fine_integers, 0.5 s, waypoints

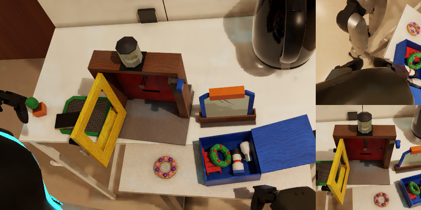R 141 -241 40, -16 62 -77, 80 53 26, 20, tips -30 71 126, -26 99 122, -56 44 54. L 212 268 170, -15 -31 -94, 92 -40 -1, 28, tips 7 66 131, 3 101 134, 43 41 59. Camera 22 -196 708, 44 27 -86, 21 -96 -20
14095,-24070,4013,-11271,-23445,-7180,1972,-2953,7076,12579,-2623,9859,12153,-5606,4436,5411,21208,26840,16996,24497,16026,-4468,2834,711,6636,13125,330,10143,13369,4298,4096,5870

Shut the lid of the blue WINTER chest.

14664,-27274,2818,-15650,-19908,-8377,0,-2857,7927,12332,-2414,9255,11960,-5600,4438,5384,21201,26820,16985,24497,16016,-4470,2716,711,6632,13129,317,10088,13353,4298,4096,5867
